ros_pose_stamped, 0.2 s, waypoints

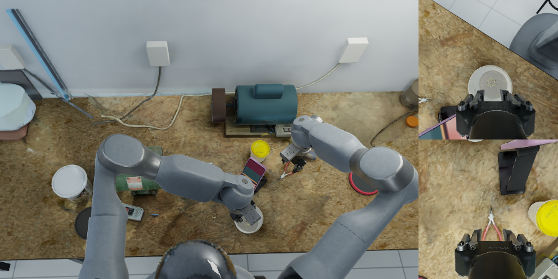R 485 -350 64, -1 -1 -100, 78 62 -1, 47. L 287 -164 85, -1 -21 -98, -57 81 -17, 36. Camera -21 -16 1327, 45 -2 -89, -3 -100 0
right_pose: {position: {x: 0.4845, y: -0.3501, z: 0.0640}, orientation: {x: -0.434, y: -0.901, z: 0.004, w: 0.003}}
right_gripper: {position: 0.0470}
left_pose: {position: {x: 0.2872, y: -0.1638, z: 0.0846}, orientation: {x: 0.294, y: -0.950, z: 0.100, w: 0.034}}
left_gripper: {position: 0.0361}

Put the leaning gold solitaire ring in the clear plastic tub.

right_pose: {position: {x: 0.4849, y: -0.3508, z: 0.1095}, orientation: {x: -0.434, y: -0.901, z: 0.002, w: 0.000}}
right_gripper: {position: 0.0477}
left_pose: {position: {x: 0.2892, y: -0.1465, z: 0.1002}, orientation: {x: 0.196, y: -0.976, z: 0.087, w: 0.027}}
left_gripper: {position: 0.0366}
